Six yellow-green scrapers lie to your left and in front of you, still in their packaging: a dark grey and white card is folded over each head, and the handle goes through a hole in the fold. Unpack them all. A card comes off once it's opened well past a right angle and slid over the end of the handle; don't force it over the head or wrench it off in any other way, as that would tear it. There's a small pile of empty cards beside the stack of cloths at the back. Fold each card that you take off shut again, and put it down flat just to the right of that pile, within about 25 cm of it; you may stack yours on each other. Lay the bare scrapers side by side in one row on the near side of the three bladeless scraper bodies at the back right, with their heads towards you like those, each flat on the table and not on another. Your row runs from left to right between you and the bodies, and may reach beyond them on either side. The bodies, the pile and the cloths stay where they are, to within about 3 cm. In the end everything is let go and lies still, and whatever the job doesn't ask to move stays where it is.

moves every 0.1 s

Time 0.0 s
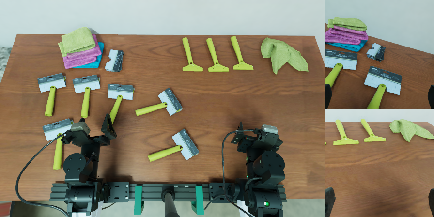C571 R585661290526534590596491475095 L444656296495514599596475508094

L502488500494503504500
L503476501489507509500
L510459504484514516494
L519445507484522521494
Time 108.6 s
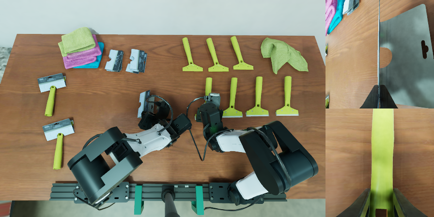C571 R554695324514561578599493488023 L482683312451555568570571494001

R503482514509508505490 L482457552504496501500
R500484513508505505490 L493479571500497505500
R499485513507504505490 L505501577495500508500
R499487511506503504490 L515521576490501510500
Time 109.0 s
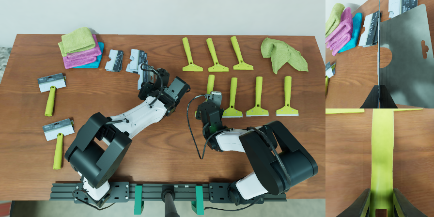C571 R554693326516558580599497483023 L483671339449552569574567504001

R500492507504502502490 L519528572489502510500
R501495503 L520525569490501508500
R501498502 L520523567492500506500
L516524555493499504500
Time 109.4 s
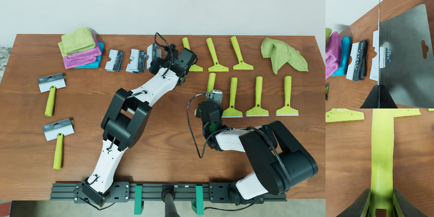C571 R554691328516556581598498482023 L492675367447554566572570501001

L512526544494498503500
L504525519495498503500
L498524501496498502500
L494521491495498503500
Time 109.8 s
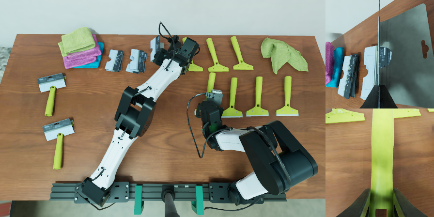C571 R554691328516556582598498482023 L495678376447555565572569500001

L494519491496498503500
L494518491496498503500
L494518491496498503500
L494518491496498503500
L494518491496498503500
L494518491495499504500
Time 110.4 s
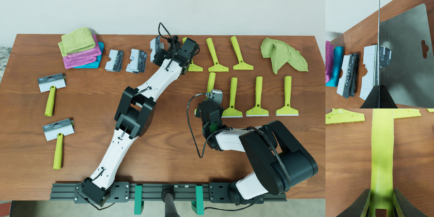C571 R554691328516555582598498482023 L494679375447555564572569501001

L495516492496499504500
L496512495497499503500
L498508497
L499504498
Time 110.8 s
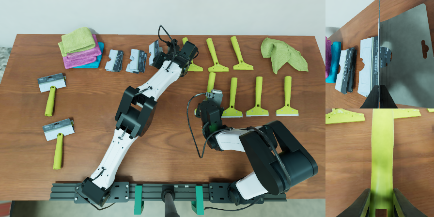C571 R554691328516555582598498482023 L493682374445556562571571499001

hold
hold
hold
hold
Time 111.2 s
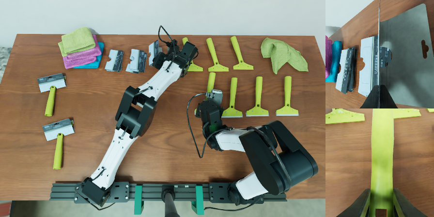C571 R554691328516555582598498482023 L493682374444556561570571499001

hold
hold
R499510499 L501509502
R499520499 L501518504
R501526497 L501523504
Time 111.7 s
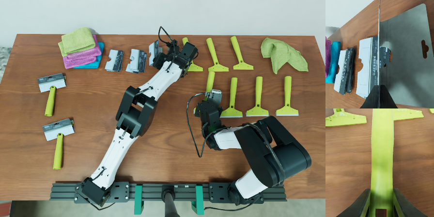C571 R554693329515554583598500482023 L493684374444555562570571500001

R503526494496500499490 L500524503
R503516494 L499515502
R502509494 L499507502
R502510493497499499490 L500501502
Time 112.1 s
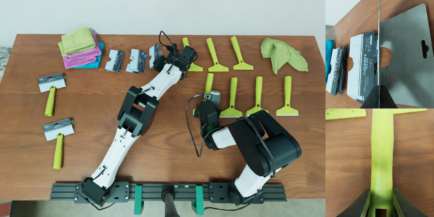C571 R553696330515553583598500482023 L493689374444556561570571499001

R502510493497499499490 L499501502
R502510492496499499490 L502501502500501497520
R502510492496499498490 L505502502500501495520
R502510492496499498540 L512500504500501480533
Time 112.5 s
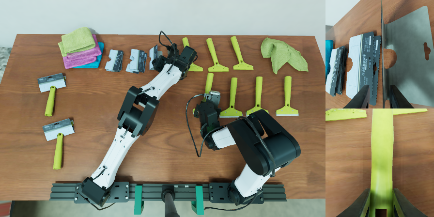C571 R553696330515553584598501482028 L494690375445557561571570499025

R502509492496499498540 L519497506500501465520
R499489503498500499533 L520489511501500449521
R495466517502500501505 L519472517503500437513
R493445523506500503500 L518465519504500434507
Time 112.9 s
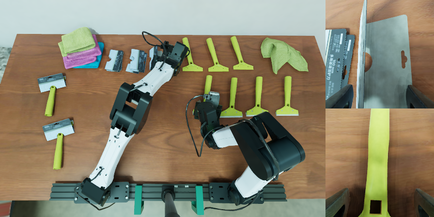C571 R554697328517559579598495483065 L496693378472574562594533502052

R492431525510500504500 L516469515502502438500
R496437515509500504500 L520488507500504455500
R499450505507500503500 L524505500498505469500
R501473501504501502500 L524513496498505483500
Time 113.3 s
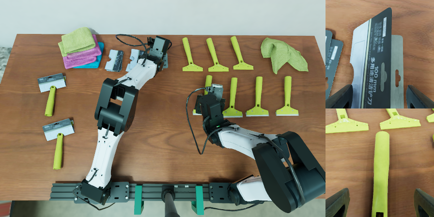C571 R553684329516558580599497483065 L496694382502578563600493506052

R501487501503501502500 L521518496500504491500
R501492502503501501500 L516521496499504495500
R501492502503501501500 L513525493497504497500
R501492502503501501500 L511522492496504498500
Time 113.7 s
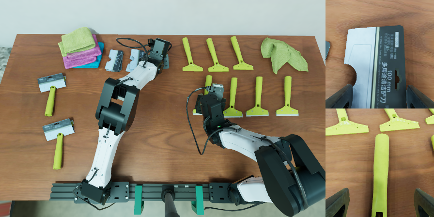C571 R553683329515557580599497483065 L498696383505576565599489505052

R501492502503501501500 L511518492496504498500
R501492502503501501500 L511514492497504498500
R501493501503501501500 L511513492497504498500
R501493501503501501500 L511513492496504498500
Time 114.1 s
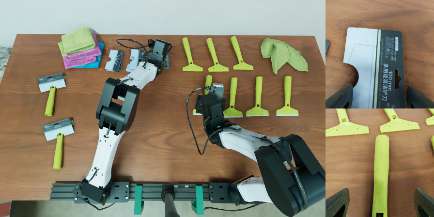C571 R553683330515557581599498483065 L498697383505576565599489505052

R501494501 L511513492496504498500
R501496501 L511513492496504498500
R501497501 L510513492497504498500
R501498500 L510513492497504498500
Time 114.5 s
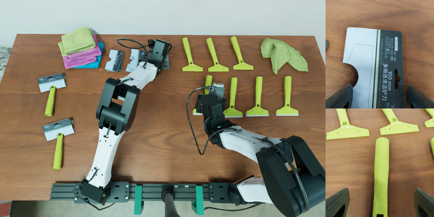C571 R553681330515556582599498483065 L499697383506575566599488505052

L509512492496503498500
L508512492496503499500
L507512492496503499500
L507512492496503499500
L507512492496503499500
L507511493496503499500
L506511493496503499500
L507511494497503499500
L507510494497503499500
L506511493496502499500
L506511493496502499500
L506511494497502499500
L506510494497502499500
L506511494497502499500
L506511493496502499500
L509485499498502498500
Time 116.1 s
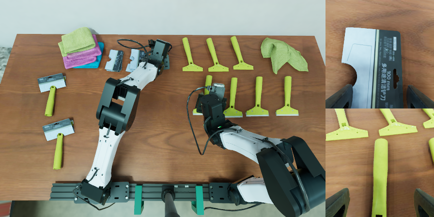C571 R553681330516555582598498482065 L499697383507575565599488504052

L511457507501502497500
L508447506502502497500
L501438510507499498500
L476434497510495500500
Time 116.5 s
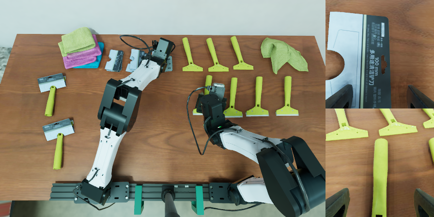C571 R553681330516555582598498482065 L503697377511582556599487500052

L456431479511492503500
L436432458512492504500
L425433453514492503500
L419437453514492504500
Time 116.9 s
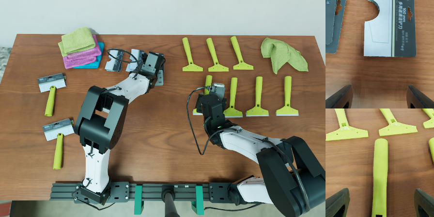C571 R553681330516555582598498482065 L490694355508584553599489501052

L417442456514492504500
L422444458514493504500
L426446457514494504500
L427447458515495504500
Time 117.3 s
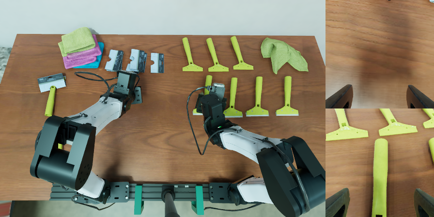C571 R553681330516555582598498482065 L468689332505585553599490506052

L428449458516495505500
L428453457515496506500
L429456455514497506500
L429461452513498507500
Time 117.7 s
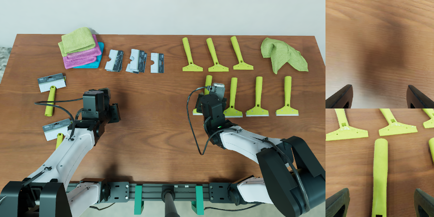C571 R553681330516555582598498482065 L448683310504583555599489511052

L431463450513499508500
L433466449513500509500
L434467449513502511500
L436470449513504512500
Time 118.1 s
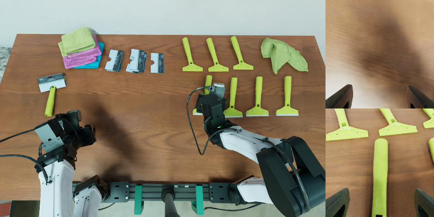C571 R553681330516555582598498482065 L427680288502582557597484520052

L437472448512507515500
L438473450512510518500
L434471454512512522500
L437472465511512527500
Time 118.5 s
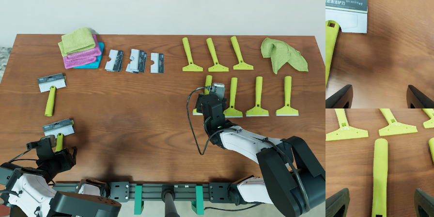C571 R553681330516555582598498482065 L413680269505578563594475524052

L444479470508511530500
L462484483504508528500
L474487493501505524500
L480486496499503520500
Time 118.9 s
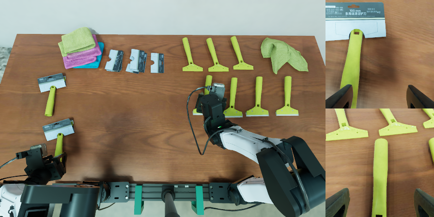C571 R553681330516555582598498482065 L406679266500573569598485515052

L483487495498501515500
L484488493497500514500
L484488493497499513500
L484488493497499513500
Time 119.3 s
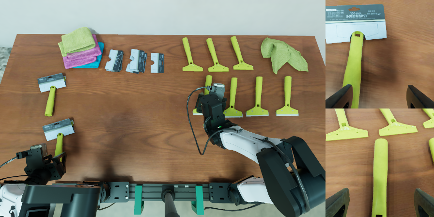C571 R553681330516555582598498482065 L406679266499572569598487514052

L484488493497499513500
L486490494497499511500
L488493494497498508500
L490495494497498505500
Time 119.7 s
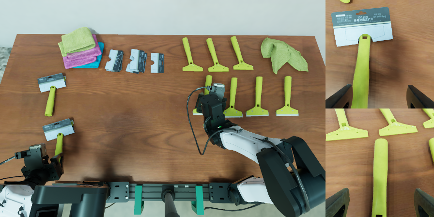C571 R553681330516555582598498482065 L404677265494573568599495514052

L492496496498499503500
L494496498
L497497499
hold
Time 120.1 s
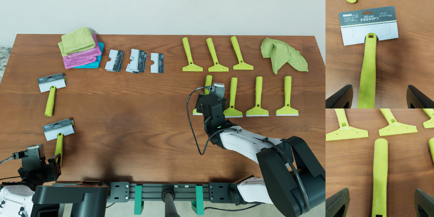C571 R553681330516555582598498482065 L402676264491574567599498515052

hold
hold
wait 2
L494518498
L487536495500501500500
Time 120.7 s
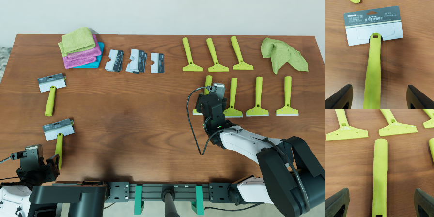C571 R553681330516555582598498482065 L398678264488574567599502515052

L491554495500502497500
L503563496500504494500
L513553498501503493500
L517540500501502494500
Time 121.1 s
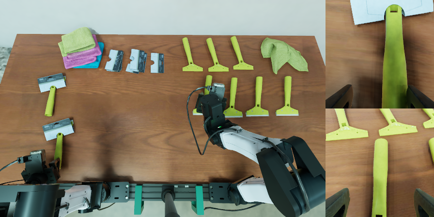C571 R553681330516555582598498482065 L393694262489574566599502514052

L517522502501501495496
L517512502502501495500
L516507502502500496500
L516507502502500496500
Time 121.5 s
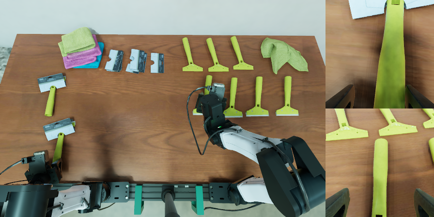C571 R553681330516555582598498482065 L394697262490574566599502513049

L515507503502500496500
L514506503502500496500
L514506503502500496460
L512505502501500496460
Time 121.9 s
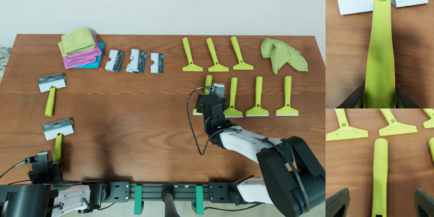C571 R553681330516555582598498482065 L396698262491574567599500513027

L506502502501500497473
L504502501501500498474
L504502501500500498474
L503502501
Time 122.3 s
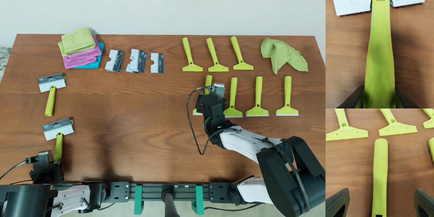C571 R553681330516555582598498482065 L397698262492573568599499513027

L497486500499500501490
L491470499499500504490
L488454500499501506490
L481443502499501511490
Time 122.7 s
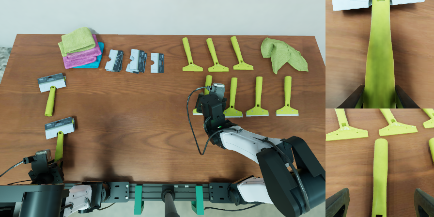C571 R553681330516555582598498482065 L400691262496574568599494513027

L493448509500506510490
L507455515500510508490
L526469528500523506490
L536476536500534507490
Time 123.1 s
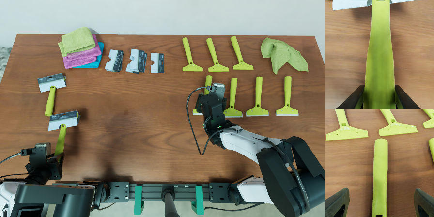C571 R553681330516555582598498482065 L408680268507574567600492498027

L540483538501538507490
L539487537502538508490
L538488537503537508490
L538487538503536507490
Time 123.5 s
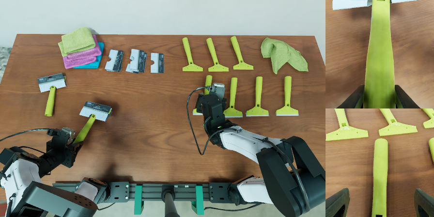C571 R553681330516555582598498482065 L425679280534574558590493456027

L539488538503535506490
L539489539503534506490
R499501500493492498500 L539491540503533505490
R497501499487485496500 L538492542504533504490
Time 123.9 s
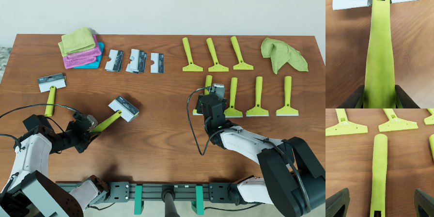C571 R554683328515560578599495485065 L442679290555574539564493424027

R490498500482473495496 L539492542504533504490
R480489505482463496500 L540493543505533504490
R468486504484456498493 L541493543506534504490
R460488501486452500495 L541495543506535503490
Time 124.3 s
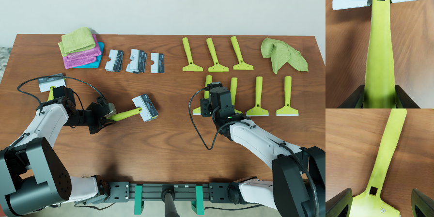C571 R553685324498579562598490515059 L457679302565574516532492406027

R454490496489450502494 L539498540506535502490
R452491494492450504500 L537501538508534502490
R451495491495450507495 L529504532509528502490
R452499488496451509500 L522507526509522502490
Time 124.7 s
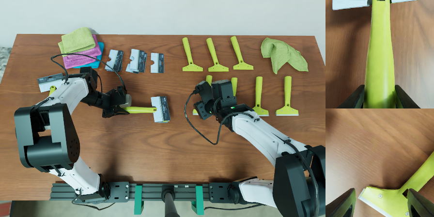C571 R541685320471585544582498558052 L469683312567574495500493400027

R454501486498451511494 L510510517508512501490
R455500487500452514500 L503513510506505501490
R460499489504452517494 L499519507505502501490
R464499490506452520500 L499526501502502502490
